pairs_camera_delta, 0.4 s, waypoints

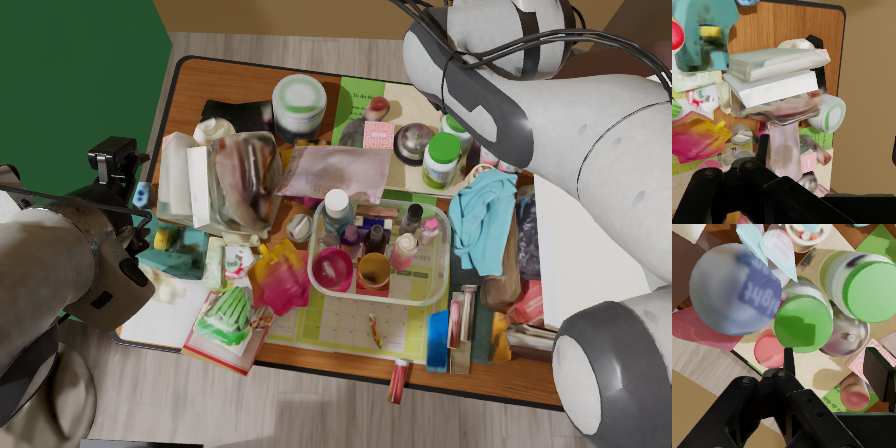R 194 -200 941, 2 32 95, -82 54 -17, 54. L -231 -37 704, 7 -30 95, 9 -95 -31, 87. Camera 1034, 0 -29 -96

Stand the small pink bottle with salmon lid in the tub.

R: position x=+13 y=-37 z=+27 rotation rx=-0.7 ry=+0.2 rz=-0.2 grip=-1 | L: position x=+0 y=+0 z=+0 grip=+1
